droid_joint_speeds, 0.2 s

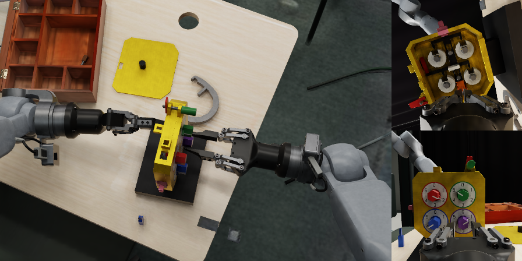R joints -14 80 -49 40 59 30 -72, 441 187 81, -21 98 1, 98 21 0, 31. L joints 31 -28 42 -62 74 -26 -75, 447 243 107, 36 -93 0, 25 10 -96, 4. Camera 108 33 1015, 35 15 -92, 40 -92 0

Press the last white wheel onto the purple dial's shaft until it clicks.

[0.00, 0.00, 0.00, 0.00, 0.00, 0.00, 0.00, 0.64, 0.00, -0.02, 0.00, -0.01, -0.01, 0.01, 0.02, 0.96]
